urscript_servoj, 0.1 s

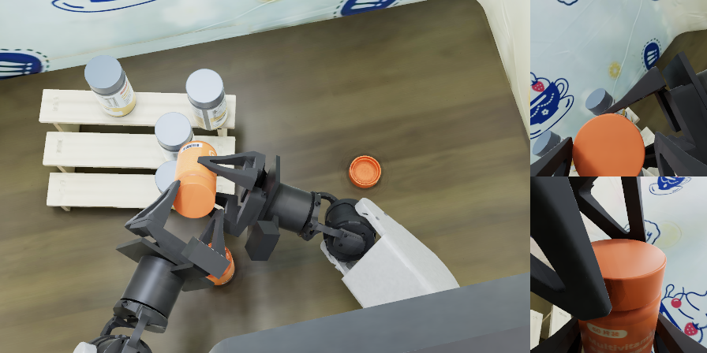R joints 12 -14 28 104 32 36 13, 412 104 256, 42 87 26, 54 -47 69, 50. L joints -35 33 -12 -136 -17 11 10, 371 113 292, 83 -52 -23, -55 -63 -55, 63. Camera 160 68 1065, 28 -6 -96, -19 -98 0
servoj([0.2159, -0.2431, 0.4876, 1.8071, 0.5649, 0.6256, 0.2202]) # right
rq_move(112) # right
servoj([-0.6089, 0.5780, -0.2134, -2.3654, -0.2997, 0.1960, 0.1772]) # left
rq_move(76) # left

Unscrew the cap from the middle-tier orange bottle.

servoj([0.2693, -0.2885, 0.4700, 1.8991, 0.8631, 0.5525, 0.1183]) # right
rq_move(152) # right
servoj([-0.6152, 0.6306, -0.2582, -2.3696, -0.4328, 0.2353, 0.1781]) # left
rq_move(75) # left
